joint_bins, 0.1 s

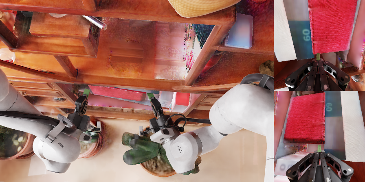R joints -8 94 17 -110 147 87 65, 458 -49 173, 88 47 -12, 10 6 99, 0. L joints 24 91 -10 -120 -146 78 -62, 446 226 175, 97 -19 -14, -13 3 -99, 0. Camera 164 -16 1291, 27 2 -96, 9 -100 0

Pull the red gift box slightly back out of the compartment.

128 128 128 128 128 128 128 1 128 128 128 128 128 128 128 1
